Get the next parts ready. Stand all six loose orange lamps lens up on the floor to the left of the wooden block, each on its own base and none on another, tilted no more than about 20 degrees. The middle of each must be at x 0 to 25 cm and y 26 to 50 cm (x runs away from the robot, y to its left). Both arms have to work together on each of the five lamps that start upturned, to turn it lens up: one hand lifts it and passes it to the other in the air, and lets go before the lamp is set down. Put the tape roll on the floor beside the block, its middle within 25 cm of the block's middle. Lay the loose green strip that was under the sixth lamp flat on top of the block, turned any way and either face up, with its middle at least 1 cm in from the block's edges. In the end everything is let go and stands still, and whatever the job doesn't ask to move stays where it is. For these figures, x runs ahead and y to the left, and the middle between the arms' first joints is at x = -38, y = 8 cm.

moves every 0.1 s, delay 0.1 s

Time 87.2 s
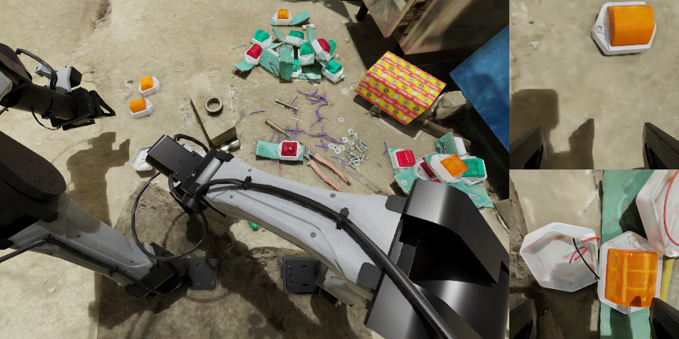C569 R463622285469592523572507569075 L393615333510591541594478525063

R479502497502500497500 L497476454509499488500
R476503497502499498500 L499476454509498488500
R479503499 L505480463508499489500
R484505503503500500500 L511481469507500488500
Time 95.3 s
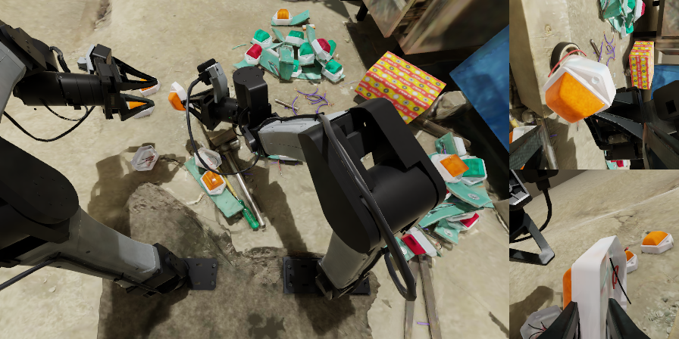C569 R455597333406514532535536586020 L442588332575550543548414516063

R506494509505501505490 L505506508499501497500
R507497511505502504490 L506506508499501497500
R507496510505502504490 L504506507
R504492509505501503490 L505506506500501498500
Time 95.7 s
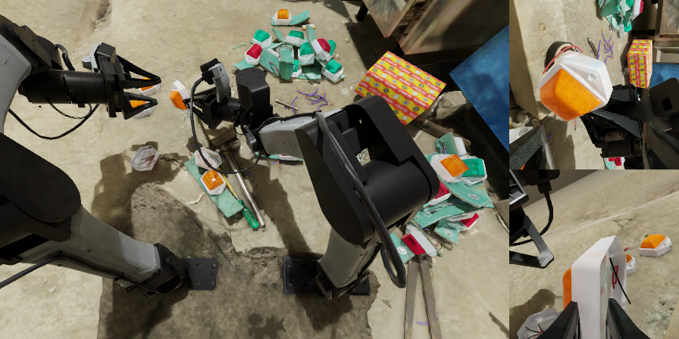C569 R456598335406512533535536586020 L443588333576550542548414516063

R501489507506500504490 L506507505499502498500
R501489506506500503490 L505507504499502498500
R502490505505500503490 L503507504
R502490504505500503490 L500507503
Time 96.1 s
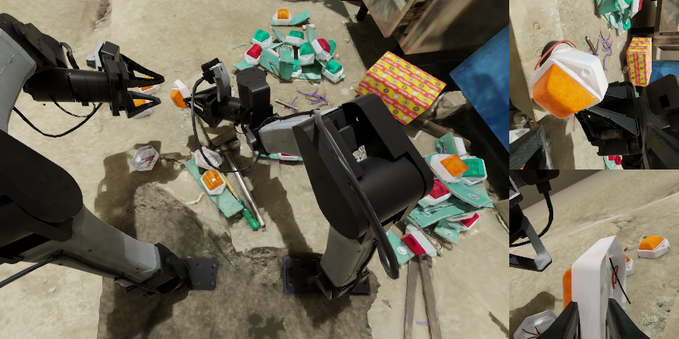C569 R456598336406511533535536586020 L445588333577550541548414515063

R502490504505501503490 L500507503
R503490504505501503490 L500506503
R503490505505501503490 L500506503
R503491504505501502490 L500506503
R503491504505501502490 L500506503
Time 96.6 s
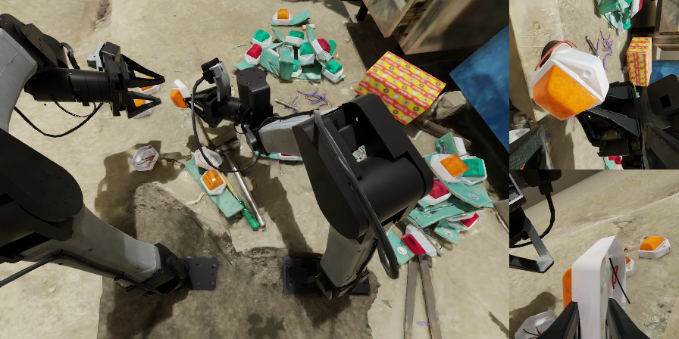C569 R456598336406511533534536587020 L445588333577550541548414515063

R503491504505501502490 L500506503
R503491504505501502490 L500506503
R503491505505501502490 L500503502
R503491504505501502490
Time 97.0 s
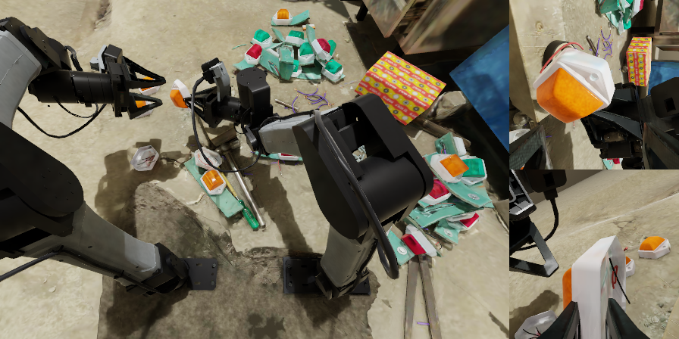C569 R456598336406511533534536587019 L445590334578549540547413516063

R503491504505501502490
R503491504505501502490
R503491504505501502490
R503491504505501502490
R503492504504501502490
R502493504504501502490
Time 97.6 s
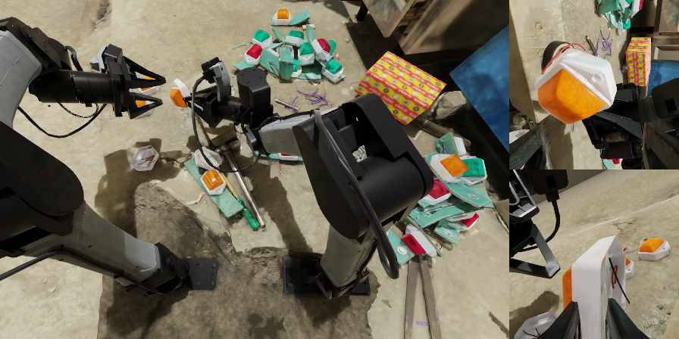C569 R456597336406510533534536587019 L445590334578549540546413516063

R502495503
R501497502
R501499502
R501499502
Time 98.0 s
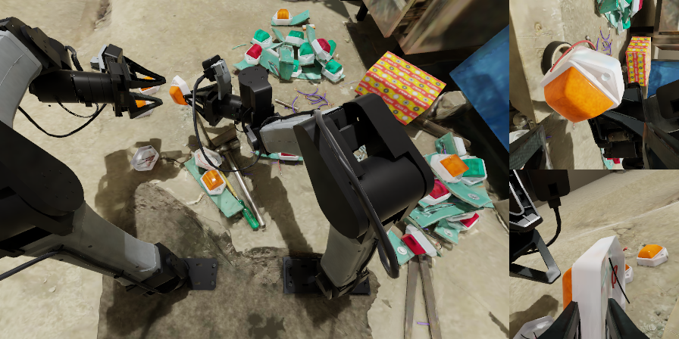C569 R456596336406508534534534588019 L445590334578549540547413515063

hold
hold
R503499508498507502490 L493499504498493500500
R505498515496515503490 L486499508495486500500
R504498514493519504490 L483497506491480499500
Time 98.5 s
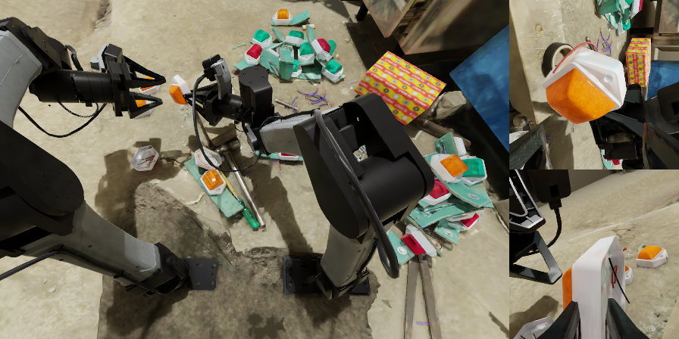C569 R456595337406507534534534588019 L445590335578549540546413516063

R503500511492520504490 L482495501489477498500
R500502504491520505490 L481491497488474498500
R498499500491520505490 L480490496487473498500
R499494499493522506490 L482493496486472497500
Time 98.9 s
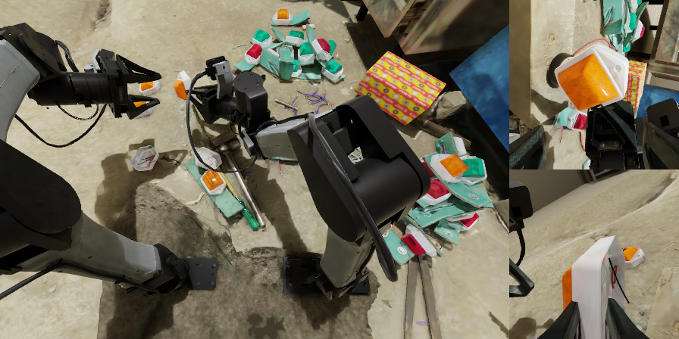C569 R457598341414508551549541577019 L442589336571550549538414534063

R501489500494523506490 L483495497486471497500
R502485500496523506490 L485498495486470496500
R503484500496523506490 L485498495486470495500
R502486498497518505490 L488498497488473496500
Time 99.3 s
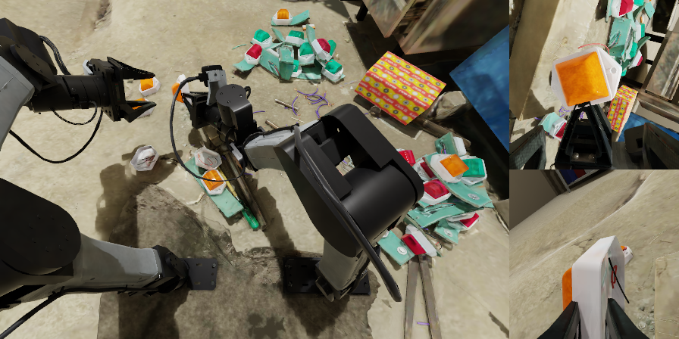C569 R454599340423510563559547565019 L440589334563554556525418551063

R501489496498514504490 L490498499490477497500
R501492496498510503490 L491499499492481498500
R502492496499508502490 L493499499495485499500
R501491495500505502490 L496499498497489500500
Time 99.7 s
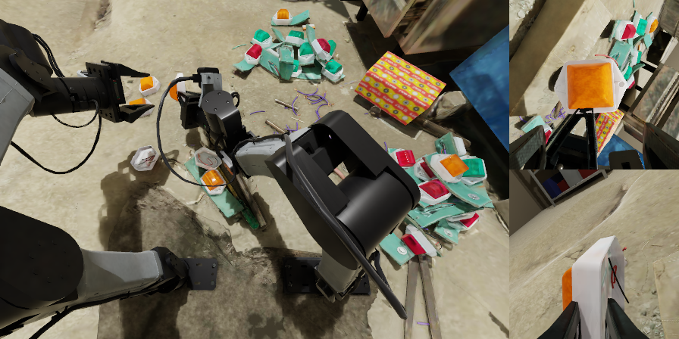C569 R452597339431509572566550556019 L438588333554558561509423564063

R499490494500503502490 L498499497498493502500
R497489493 L500499496499495502500
R496489493 L500498496500496503500
R498489494 L499498496500496503500
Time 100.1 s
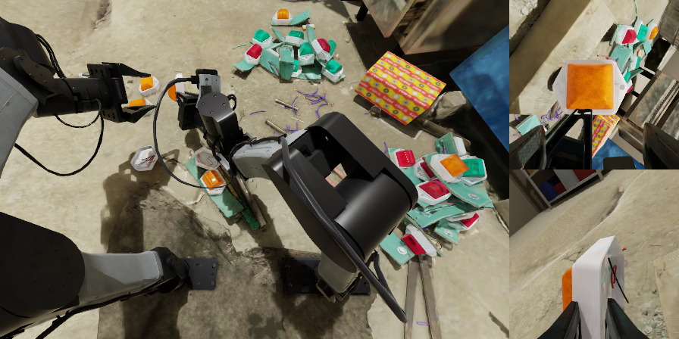C569 R451597338433509574567551554019 L439589333552559562504426567063

R499489496 L497498497501496503500
R501489497 L496498497501496503500
R501489497 L496498497501496503500
R501489497 L496498497501496504500
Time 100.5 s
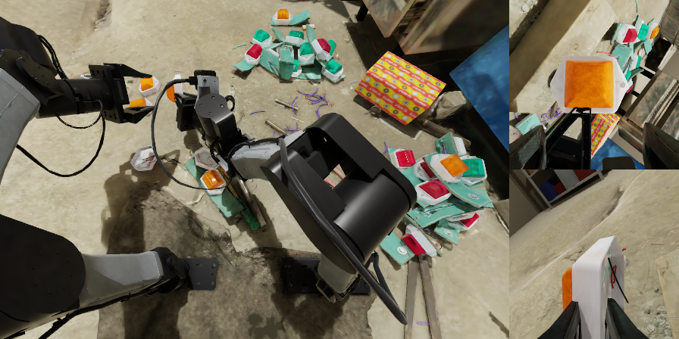C569 R451597338433509574567551554019 L440589333552559562504426567063

R501489496 L496497498501496504500
R501489497 L495498498501496504500
R500489496 L496498498501496503500
R500489496 L496498498501496503500
R501489497 L496498497500496503500
R500489496 L496498497500496503500
R500489496 L496498497501496503500
R500489496 L496498497501496503500
R500489497 L496498497501496503500
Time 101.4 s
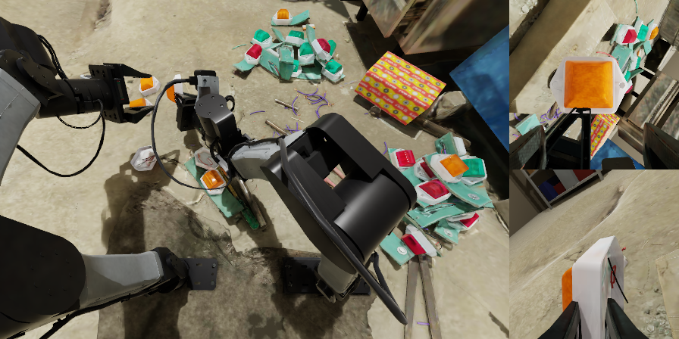C569 R451597338434509574567551554019 L440589333552559562504426567063

R501489497 L496497498501496503500
R501489497 L496497498501496504500
R501490497 L496497498501497503500
R501490497 L496499499500498503500
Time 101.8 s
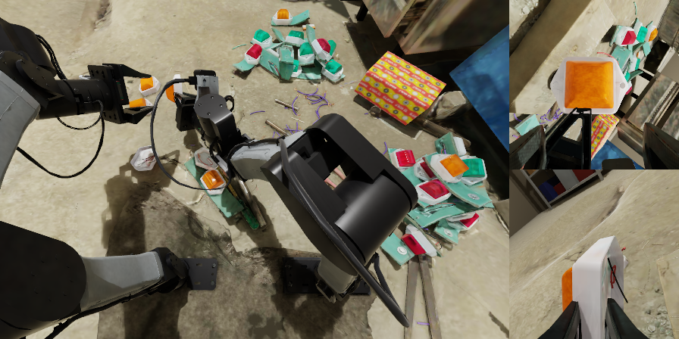C569 R451597338434509574567551553019 L440588332551559563503426567063

R501491497 L497500499500498502500
R501491497 L497500499500498502500
R501491497 L497500499500498502500
R501491497 L497500499500498502500
R501491497 L497500499500498502500
R501492498 L497500499
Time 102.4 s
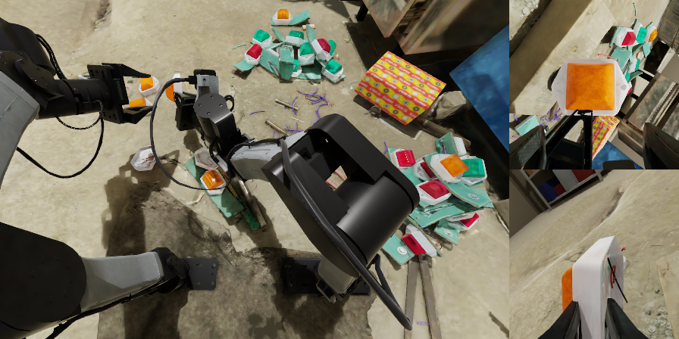C569 R451596338434509574567552553019 L439588332550559563504426567063

R501496498 L498499499
R501497498 L498499499
R501497498
R500497498
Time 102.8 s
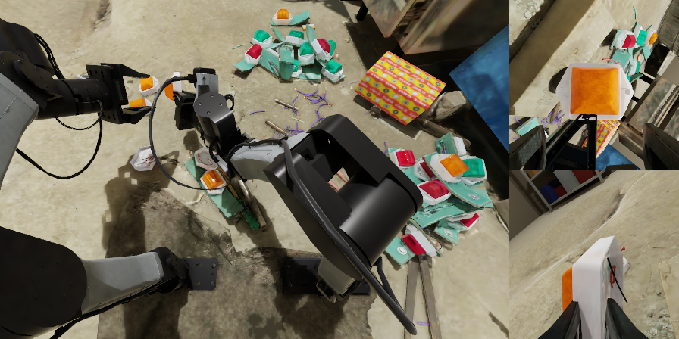C569 R451595338434508575567552554018 L439588332549560564504426567063

R500497498
R500497498 L496499508502496503500
R501497498 L492499515504493505500
R501497499 L498502520506494506500
R501497499 L505504522506496506500
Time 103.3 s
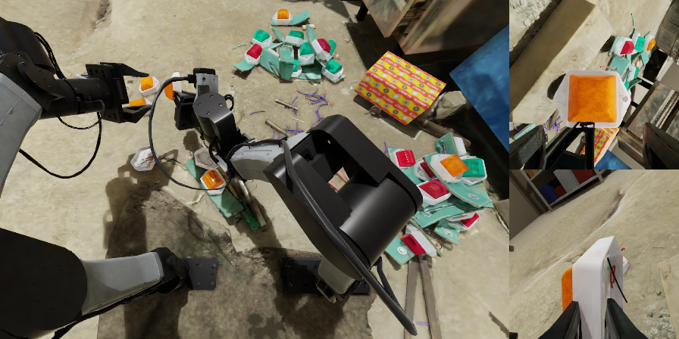C569 R451595338434508575567552553018 L438589334545560566504425566063

R501498499 L511507519505498505500
R501498499 L510507516503499503500
R501498499 L508507512
R501498499 L506506510502500501500
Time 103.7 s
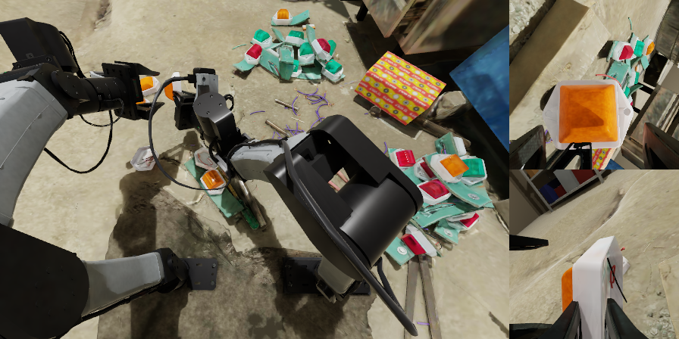C569 R451595337434508575567552553018 L442592338542560568506423564063

R501498499 L504506507
R501498499 L503506506
R501498499 L503507506499500500500
R500500499 L505510506
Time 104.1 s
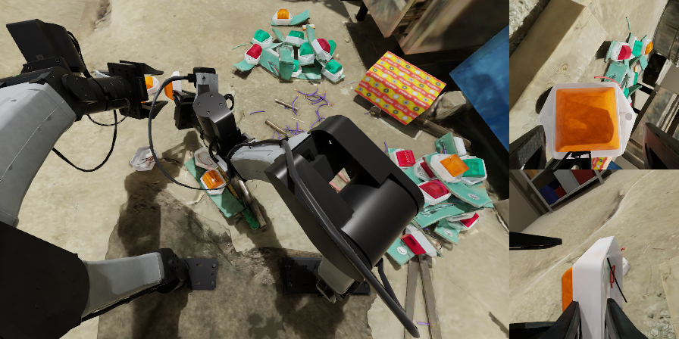C569 R451594338434508575567552553018 L443592339542559569507422563063

L504510506498501500500
L503511506
L502512505497501499500
L502512505
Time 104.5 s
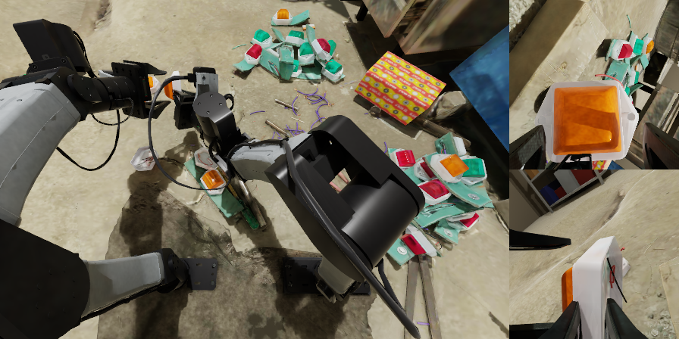C569 R451594337434508575567552553018 L445593340542559569507422563063

L501510505
L501509504
L501508504
L501507504
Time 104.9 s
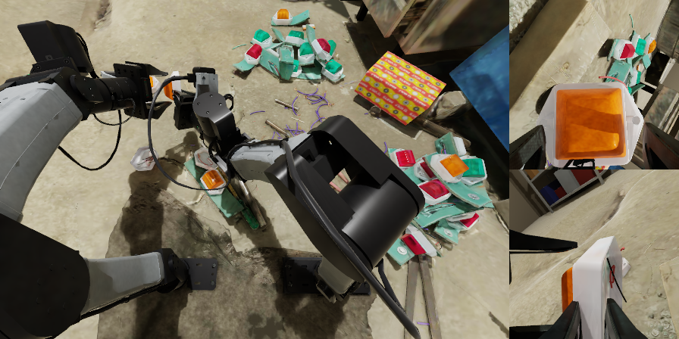C569 R451594337434508575567552553018 L445594340542560568507423563063

L501508504
L500507504
L500508504
L500507504
L500507504
L500507504
L500507504
L500508504
L500506504
L501502503
L501499503
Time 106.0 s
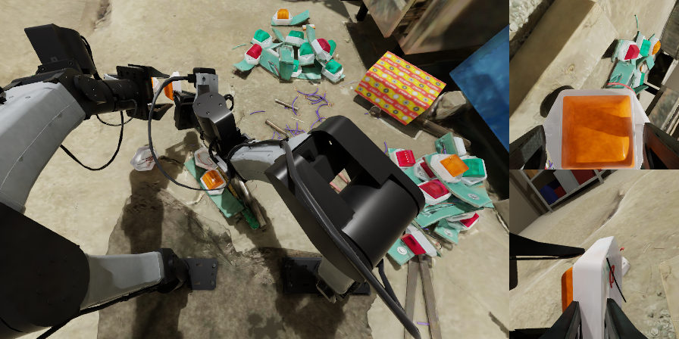C569 R451594337434508575567552553018 L445596340543561567507424565063

L500499502
L500499502
L500499502
L500499502
L500499502
L500499502
L500499502
L500499502
hold
L501500502
L503500503
L502500503
L501501502
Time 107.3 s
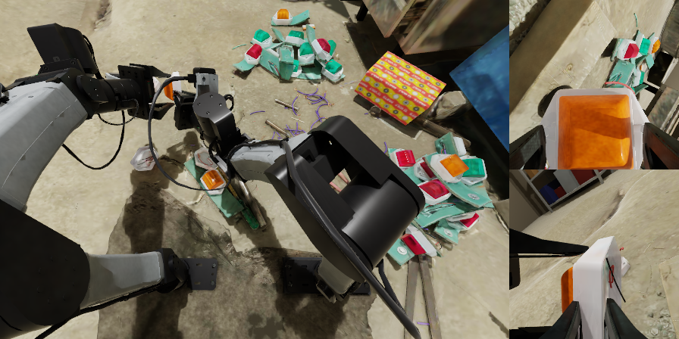C569 R451594337434508575567552553018 L446596341543561567507424564063

L499501502500499500460
L499500501500499500460
L500500500500500500460
R499499499 L500500500500500500460
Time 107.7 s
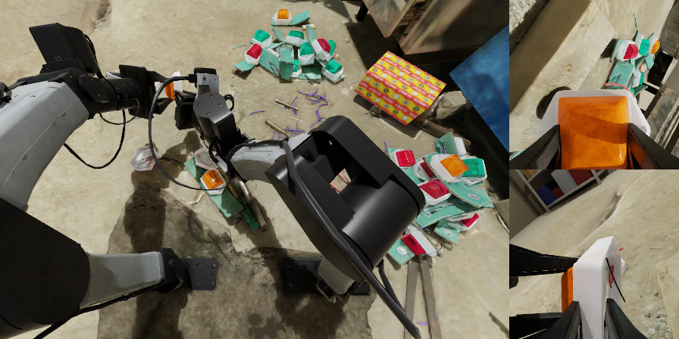C569 R451595338435509576568552552018 L446596342543561567507424564041

L500500500500500500460
R499499499 L500500500500500500460
R499499499500498500523
R499498499500498500523
R499499499500499500519
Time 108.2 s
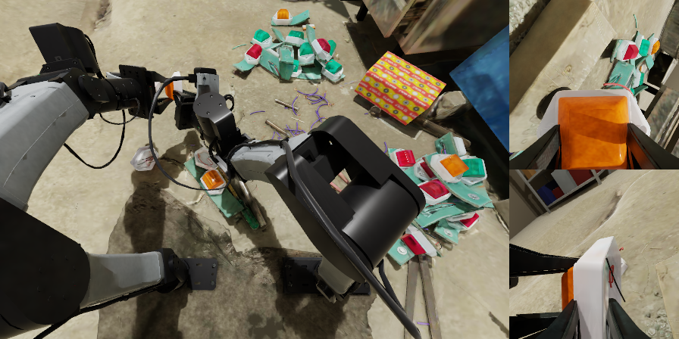C569 R451594337435508575568552553030 L446596342543561567507424564041

hold
R500502500
R500502501
R504500496501500500500 L497502502501502502490
R509497491501500501500 L494504504501504505490
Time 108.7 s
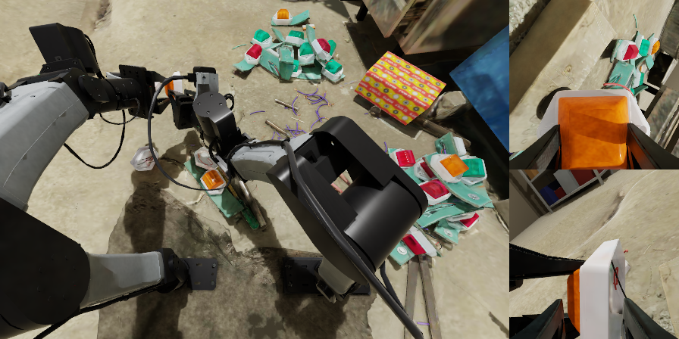C569 R451594337434508575567552553039 L446596342543561567507424564041

R513501481501497499500 L491506509502508509490
R513503475500495497500 L489504513504510513490
R512508473500492494506 L488504516506513517490
R511512474500490491506 L486505516506515520490
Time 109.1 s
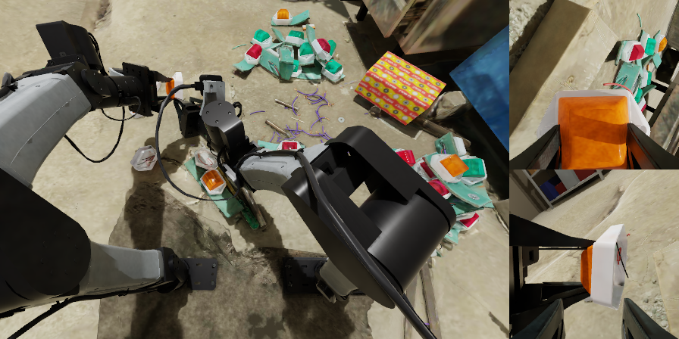C569 R455595331433510573566552554040 L445599345543563565517424562041

R510518477499488487508 L484508517506517522490
R511523479498486485505 L484509518507518523490
R512526481498485483508 L483511518507519524490
R514529482498485482506 L482511519506519524490
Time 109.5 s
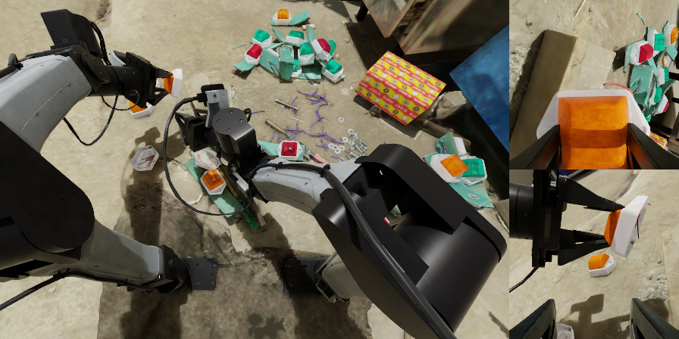C569 R458596323426516565564546562050 L442601352541566563540425552041

R512530481498484482509 L481511520506519525490
R512530480498483483506 L481511520507519525490
R512530480498482483508 L482513519506519525490
R513531480497482483505 L482514519506519524490
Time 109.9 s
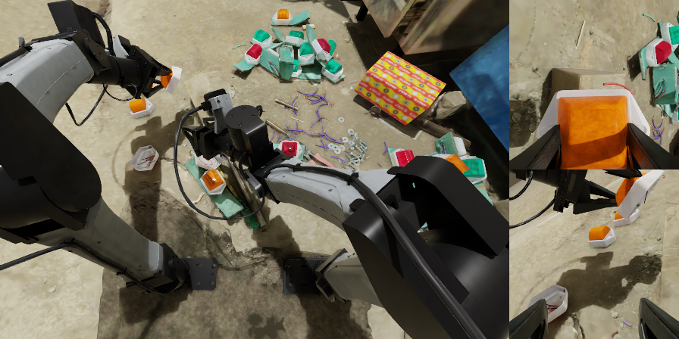C569 R462601318420527554560538570061 L437604361538570561564433537041

R513531480497482483508 L482514520506520524490
R514532479497482484506 L482514520506520524490
R514531480497482484509 L483514520506520524490
R515529481497482485506 L484515520506519524490
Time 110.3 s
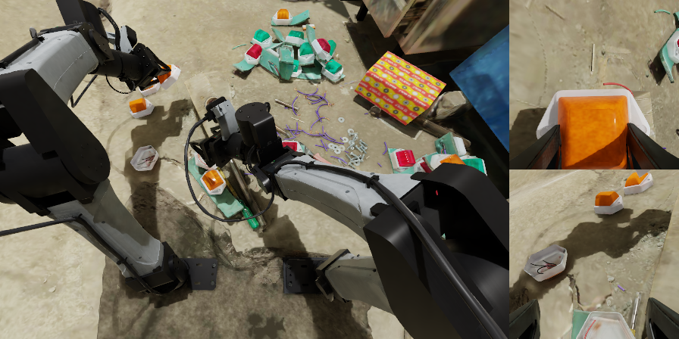C569 R466607313418540541554532578071 L432608369533573560582447520041

R514528483497482485500 L486517520506519523490
R513525485498482486500 L487518519505519523490
R512523487499483487500 L490520518505519524490
R512526486498483487500 L493522517504520524490
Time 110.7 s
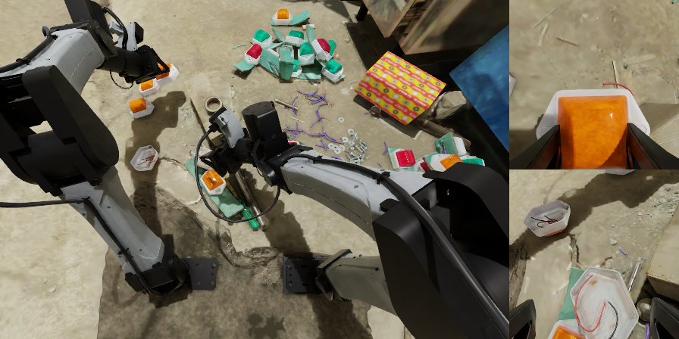C569 R470614309419550529547528584075 L428613375529575560592462504041

R512528488497484488500 L498523516504520524490
R510527491496486489500 L500521515504519522490
R508523493496489492500 L500516510503516518490
R506519495496492494500 L500511510503513515490
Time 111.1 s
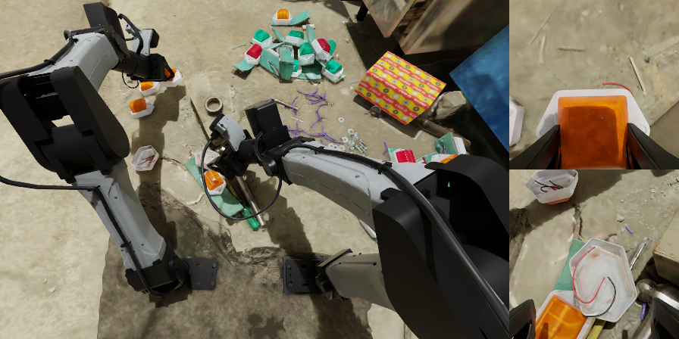C569 R473619306422559518537522590075 L428621380524579557597483483041

R504515498496494496500 L499507510503510512490
R503513501496495497500 L500506509503508510490
R502512502496496497500 L501507508502507509490
R502511501496497498500 L503507507502506507490
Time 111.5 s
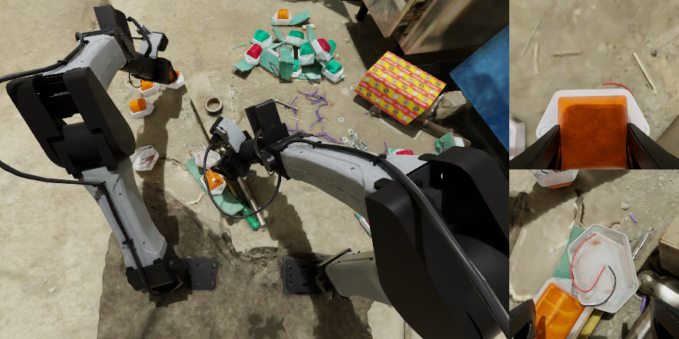C569 R474621306423562514534521592075 L429624383521580556596493474041

R502510500496497499500 L504506506501504505490
R502510501496498499500 L505505505501504503490
R502509501496498499500 L504503505501503503490
R501509501496498499500 L501502504501502502490
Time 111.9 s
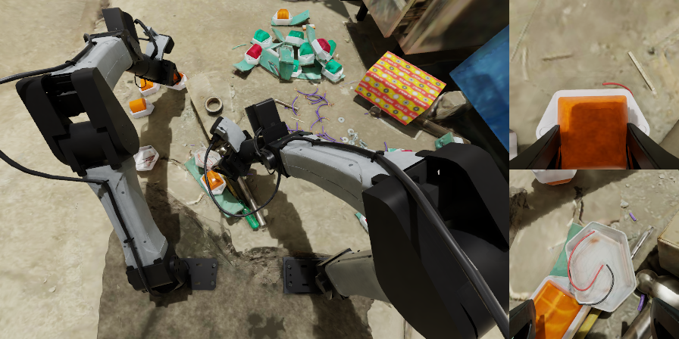C569 R474622306423563514533520592075 L431626383521581556595496470041

R501508501496498499500 L499500504
R501508500496498499500 L498499504
R501509500496499499500 L497500503
R501509500495499499500 L498500503
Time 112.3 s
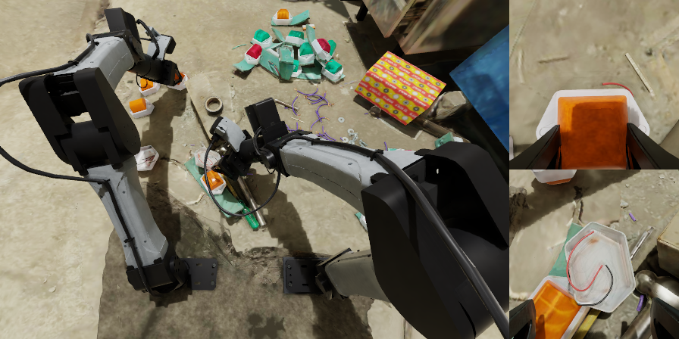C569 R474622306424563514533520592075 L432626384521581556595497469041

R501509500495499499500 L498501502
R501508500496499499500 L498501502
R501508500496499499500 L498501502
R501508500496499499500 L498501502
R501508500496499499500 L498501502
R501508500496499499500 L498501502
R501507500496499500500 L498501502
R501505499497499500500 L498501502
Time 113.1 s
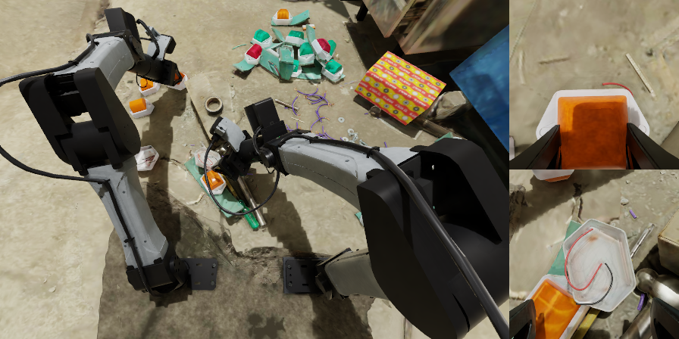C569 R474623306424564512533521592075 L432626384520580556595497469041

R501502499 L498500502
L498499501
L499498501
hold
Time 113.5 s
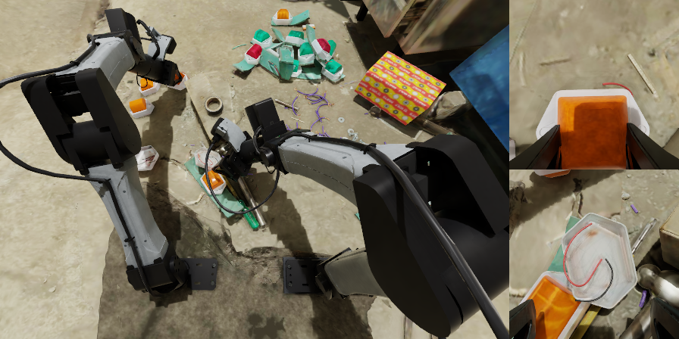C569 R475624306424564511533523592075 L432627384520580556595498468041

hold
hold
hold
hold
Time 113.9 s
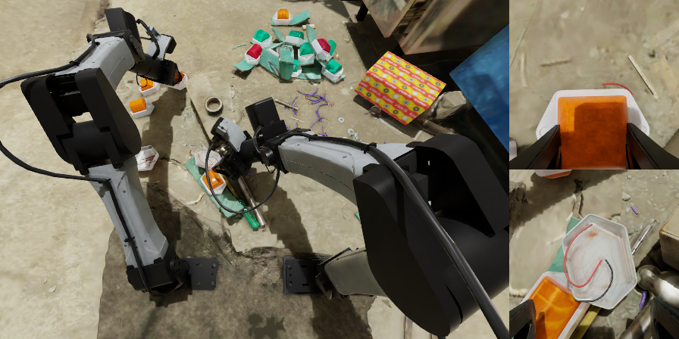C569 R475623306424564511532523592075 L431626385520580556595498468041

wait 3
R505507499500501493500 L499502502502500501490
R511514498499501486500 L498504505504500501490
R508514499500500481500 L498511504503500501490
R504511499501499479500 L500519499500500500490
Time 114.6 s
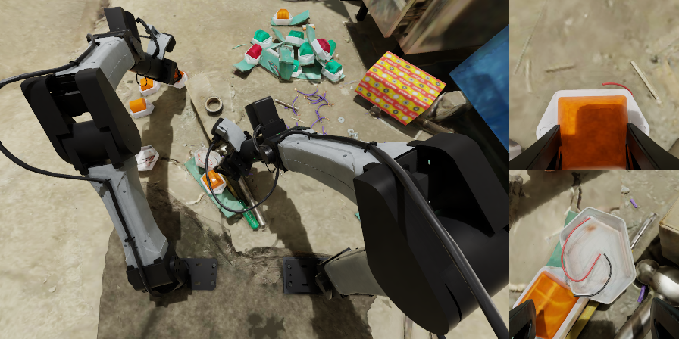C569 R476624306427568510533522592075 L431626386519579558595500468041

R499508498502497475500 L501523496
R497507497502496472500 L501525493496500499490
R498507498502496469500 L501521493496500499490
R501509497501496467500 L501516495497500499490
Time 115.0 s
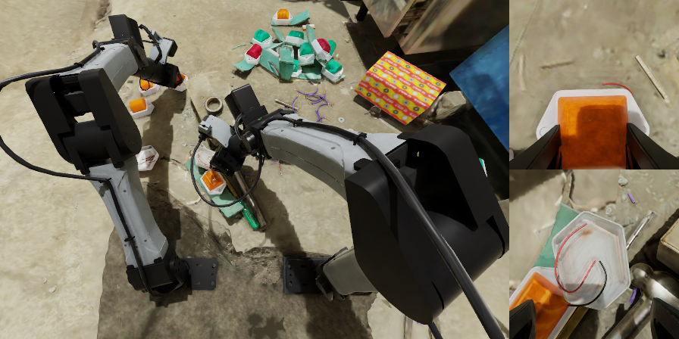C569 R472624308441580509532513594075 L431629386520579558595500468041

R499508496501496472500 L502515495497500499524
R495506497501496477500 L501515495497500499524
R496504498502497485500 L502513489495501499522
R495502501502498490500 L502507483494501499500
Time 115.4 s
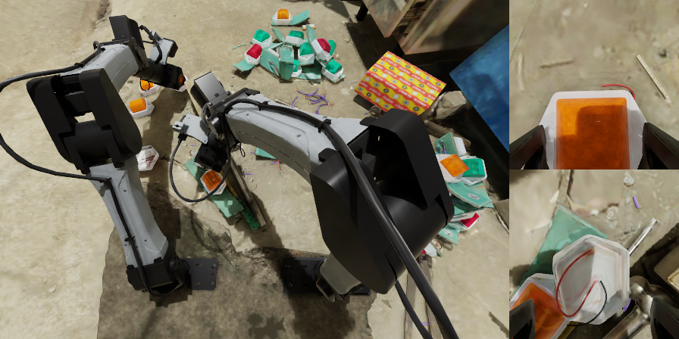C569 R467623309457590508529505596075 L431630386520579558595500468063

R499504501503500494500 L500494483496501499500
R498505503503501496500 L498483483498500499500
R500506501503501496500 L499481484
R498511501502501497500 L499481486
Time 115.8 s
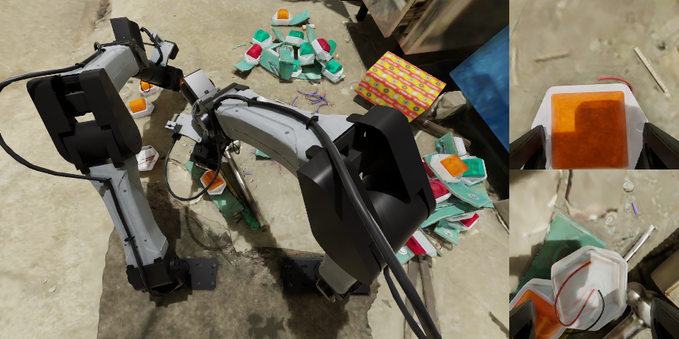C569 R465623310461592509527502596076 L431631384520580556594500467063

R496514502502501497500 L498482490
R495518502502501497500 L499485491
R494520501502501497500 L498485491
R496515500502501498500 L498485492
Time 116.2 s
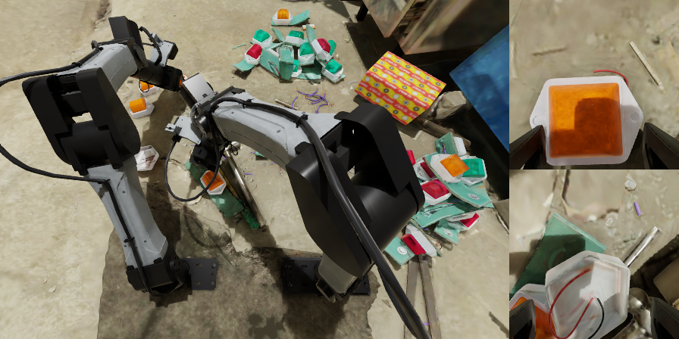C569 R464626310462592508527502596076 L431630383520581555594499467063

R497514500 L498484492
R499514500501502497500 L498484492
R499516500501502497500 L499484492
R500518499500502497500 L499484492
